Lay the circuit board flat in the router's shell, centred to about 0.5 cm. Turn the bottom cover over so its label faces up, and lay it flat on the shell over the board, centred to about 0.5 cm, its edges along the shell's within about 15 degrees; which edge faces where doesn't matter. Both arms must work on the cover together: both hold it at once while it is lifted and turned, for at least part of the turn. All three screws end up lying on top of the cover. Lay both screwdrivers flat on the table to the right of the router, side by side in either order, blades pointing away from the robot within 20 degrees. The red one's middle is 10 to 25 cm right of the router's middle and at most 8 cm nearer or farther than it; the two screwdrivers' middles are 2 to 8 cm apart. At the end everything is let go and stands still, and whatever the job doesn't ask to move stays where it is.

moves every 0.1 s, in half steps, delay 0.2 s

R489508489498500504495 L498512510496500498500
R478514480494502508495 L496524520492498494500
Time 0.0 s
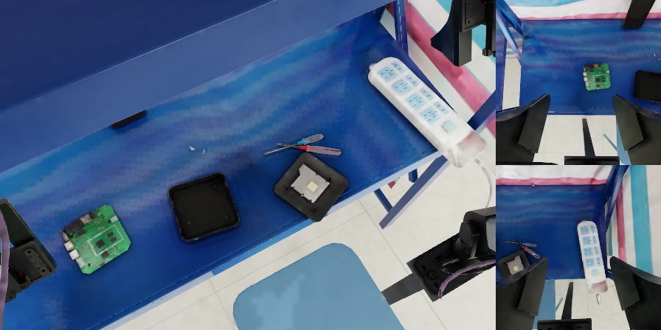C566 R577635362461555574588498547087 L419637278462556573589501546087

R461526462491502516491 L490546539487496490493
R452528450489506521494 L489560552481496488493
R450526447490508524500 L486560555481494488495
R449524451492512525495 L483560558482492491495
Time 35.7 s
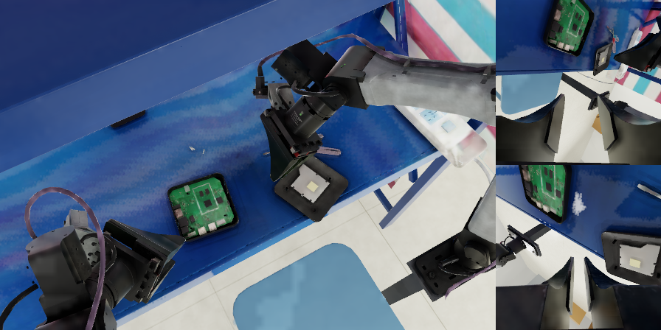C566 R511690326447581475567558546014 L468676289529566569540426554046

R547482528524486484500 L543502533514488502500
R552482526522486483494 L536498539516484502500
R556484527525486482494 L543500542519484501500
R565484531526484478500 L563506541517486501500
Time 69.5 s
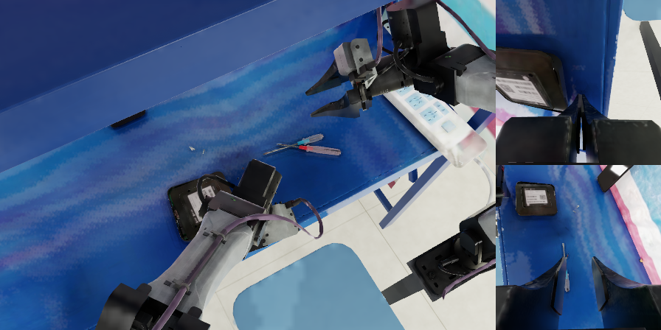C566 R525670350406532486478477595036 L483708298493598519532520408000

hold
R497504497497504497500
R493508495492508492500
R487514490486520486494
R476518484481528479494
R473520480476536475493
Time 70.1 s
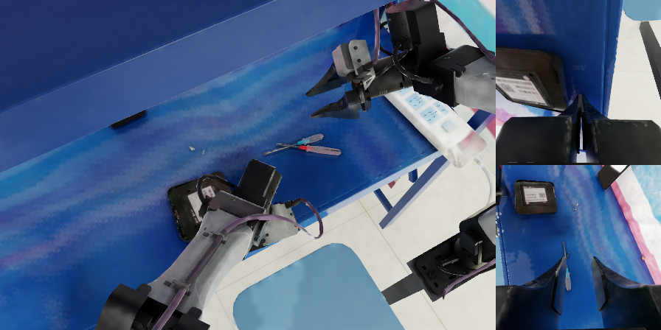C566 R524672349407535488480481596034 L483708298493598519532520408000

R476512486477542473500
R478508491478546474494
R479506493478548474500
R481504494477550473494
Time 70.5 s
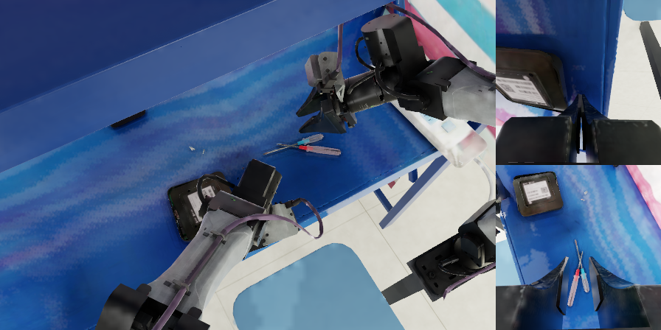C566 R519678344413548494491496600026 L483708298493598519532520408000

R480502496477550473500
R477500499477550473495
R475504498475550472500
R476512495474550470494
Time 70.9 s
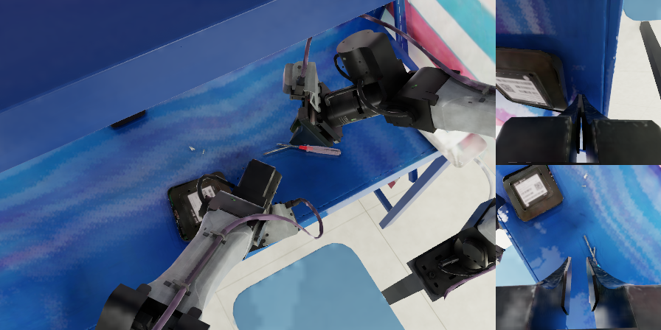C566 R515681340421561504510507599020 L483708298493598519532520408000

R480514492474552470500
R480512492474550470494
R480510492474550470500
R480510490474550470500
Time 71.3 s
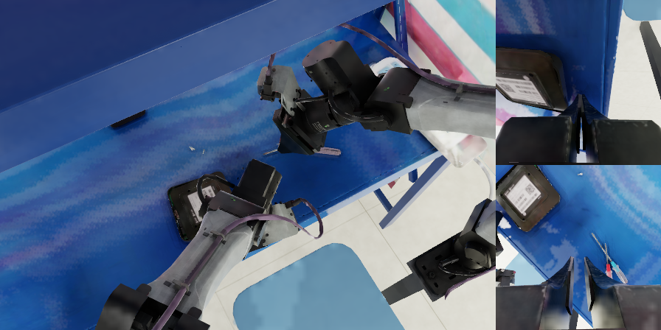C566 R511686337433574509531516594013 L483708298493598519532520408000

R482512486474550470500
R483514482474550468500
R484514481474550468500
R484516481474548468495
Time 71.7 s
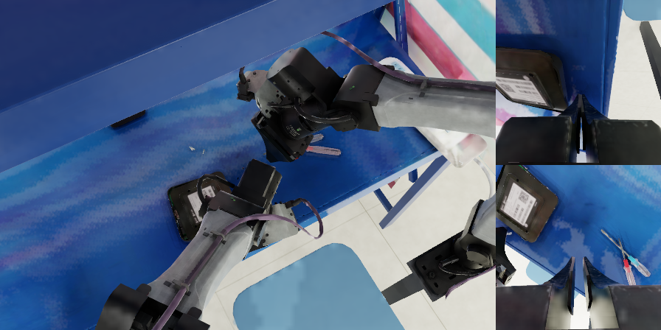C566 R506690334447584511552522583011 L483708298493598519532520408000

R488516478474548468495
R488516476475548466492
R491516475473548465500
R492514473474546463500
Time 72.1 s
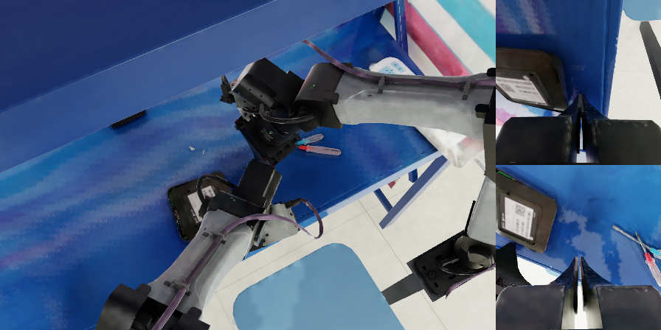C566 R501694331462592508570523568000 L483708298493598519532520408000

R494512472474546463500
R498512469474544463500
R500514468474542463500
R506522470479534467500
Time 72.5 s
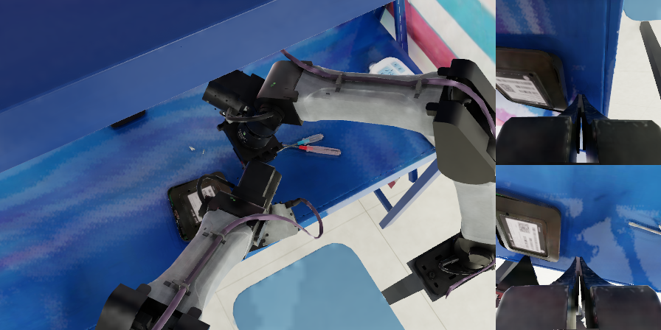C566 R496698329476597502585520550000 L483708298493598519532520408000

R505528472483526473500
R506532474489518480500
R500532478493510486500
R501518483497506492500
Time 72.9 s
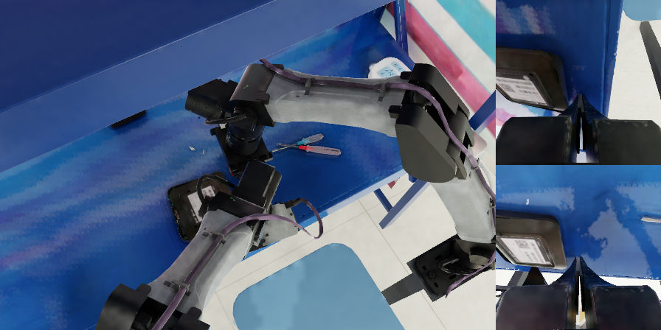C566 R495704326487599497592513537000 L483708298493598519532520408000

R496512488498504495500
R491510490
R487510488
R482508486
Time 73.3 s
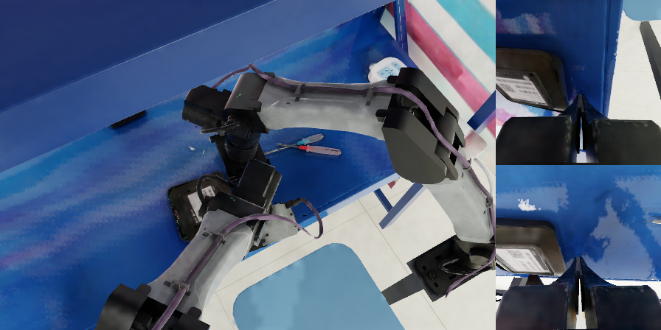C566 R494707325489599496593511535000 L483708298493598519532520408000

R483502489
R480494492
R482492492
R482494492
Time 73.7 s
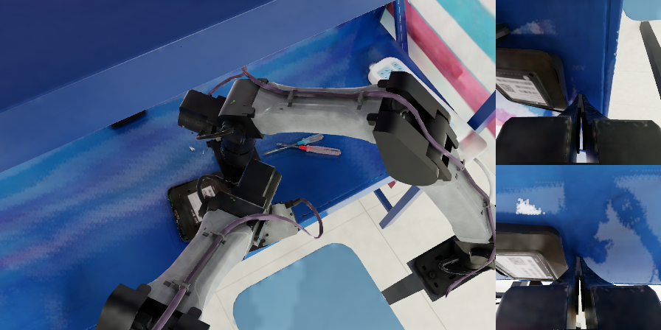C566 R493709324490599496593511535000 L483708298493598519532520408000

R486498488
R488498487498504495500
R493496486499504493500
R498496488499504493500
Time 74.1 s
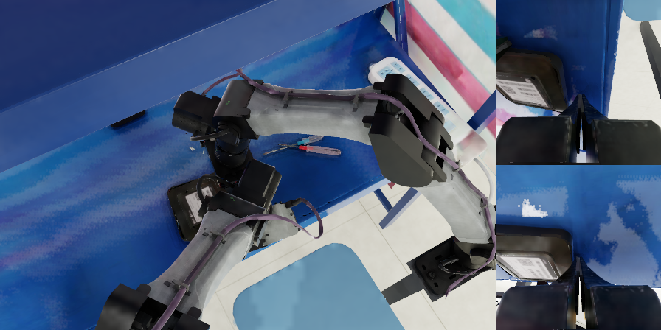C566 R489709324488599497593512535000 L483708298493598519532521408000

R502496490499502493500
R505496489497502492500
R504494491497502492500
R504496491499502493500
